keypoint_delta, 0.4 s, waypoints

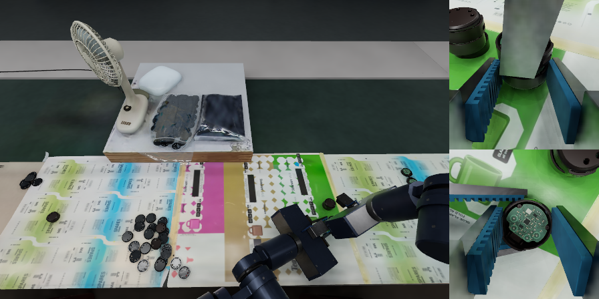R 311 571 171, -8 98 16, 90 0 44, 29. L 298 592 164, 82 42 39, 43 0 -90, 29. Camera 610, 1 81 59, 100 -1 0

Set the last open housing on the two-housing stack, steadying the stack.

R504499502504500502494501496 L500499500498501505501500497
